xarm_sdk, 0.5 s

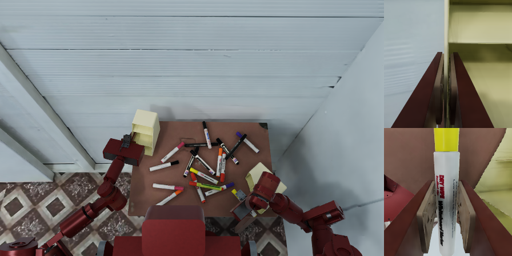R 266 -244 77, 21 -3 -98, 63 -76 16, 15. L 539 202 123, 91 -22 -35, -23 -97 0, 2. Camera -1 -21 1282, 44 -1 -90, 0 -100 1
right.set_servo_cartesian([265.6, -244.4, 76.5, 170.9, -7.9, 40.9])
right.set_gripper_position(169)
left.set_servo_cartesian([539.3, 202.0, 123.1, 179.6, -69.7, -13.1])
left.set_gripper_position(25)

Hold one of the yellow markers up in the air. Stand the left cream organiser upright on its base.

right.set_servo_cartesian([265.3, -244.6, 76.4, 170.9, -7.8, 40.9])
right.set_gripper_position(0)
left.set_servo_cartesian([530.3, 196.9, 130.7, 179.3, -61.7, -27.2])
left.set_gripper_position(0)
